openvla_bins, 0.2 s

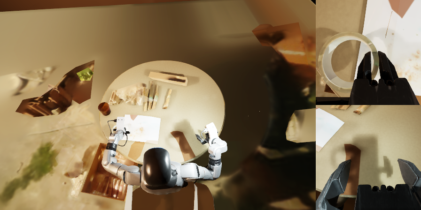R 281 173 1040, -34 -29 89, 91 -36 23, 84. L -250 175 1216, -1 -11 99, 100 -5 1, 12. Camera 1184, -2 -52 -85

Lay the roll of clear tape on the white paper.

128 128 128 128 128 128 255 151 125 130 128 127 128 0
